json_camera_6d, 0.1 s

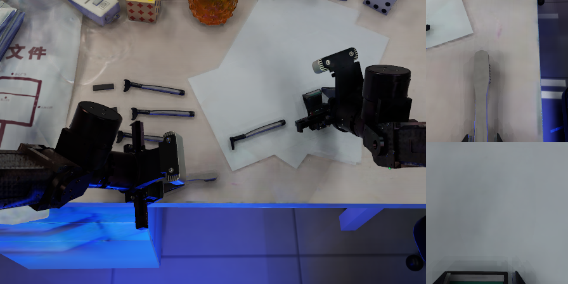R 191 -83 813, -36 -36 86, 91 -34 24, 38. L -60 63 732, 73 15 67, 9 94 -32, 12. Camera 697, 5 -44 -89
{"right": {"position": [0.191, -0.083, 0.813], "rotation": [-0.208, -0.868, -0.451, 0.909, -0.342, 0.240], "gripper": 0.038}, "left": {"position": [-0.060, 0.063, 0.732], "rotation": [0.679, -0.296, -0.672, 0.094, 0.943, -0.319], "gripper": 0.012}}

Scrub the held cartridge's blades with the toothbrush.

{"right": {"position": [0.196, -0.078, 0.818], "rotation": [-0.209, -0.876, -0.434, 0.922, -0.324, 0.210], "gripper": 0.049}, "left": {"position": [-0.060, 0.058, 0.734], "rotation": [0.679, -0.293, -0.673, 0.102, 0.946, -0.309], "gripper": 0.025}}
